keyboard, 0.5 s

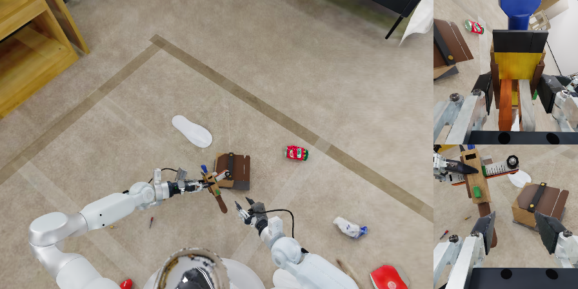R 123 1186 303, -44 51 74, 90 17 41, 47. L -3 1209 389, 93 26 25, 35 -80 -49, 44. Camera 1531, 2 90 43, 100 -2 0

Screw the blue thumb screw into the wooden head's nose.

R> a38 f30 s5 i9 q4 l1 L> x44
